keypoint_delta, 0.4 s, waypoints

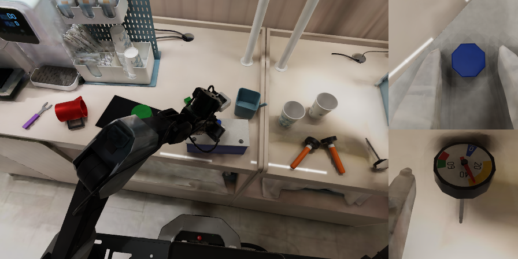R 636 704 227, -1 99 10, -100 -1 -2, 69. L 75 657 356, 48 77 42, 67 -1 -74, 39. Camera 762, 0 89 45, 100 0 0

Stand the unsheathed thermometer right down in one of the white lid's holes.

R501530511495501503504501502 L489469494502500497496499504
